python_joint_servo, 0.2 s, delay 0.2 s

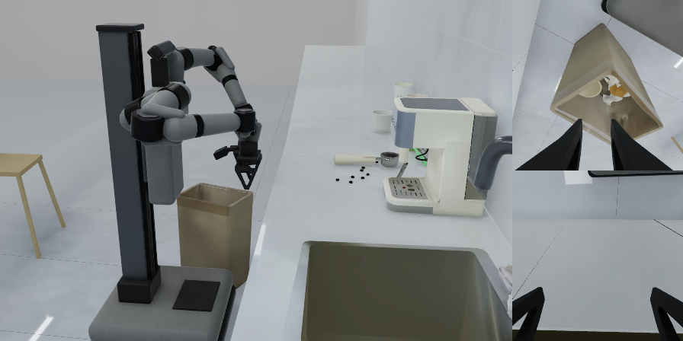R joints -27 85 -20 -142 -14 -47 -86, 308 -190 -15, 0 -1 -100, 3 100 -1, 89. L joints -80 63 -104 -122 50 65 -14, 229 253 -132, -14 16 -98, -89 -45 5, 23. Camera 484 -1691 573, -9 93 -34, 99 10 0
right.servo_j([-0.472, 1.485, -0.342, -2.470, -0.239, -0.824, -1.500])
right.gripper.move(0.089)
left.servo_j([-1.405, 1.106, -1.820, -2.132, 0.873, 1.128, -0.252])
left.gripper.move(0.023)

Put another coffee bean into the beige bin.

left.servo_j([-1.466, 1.107, -1.616, -2.193, 1.158, 1.134, -0.159])
left.gripper.move(0.024)
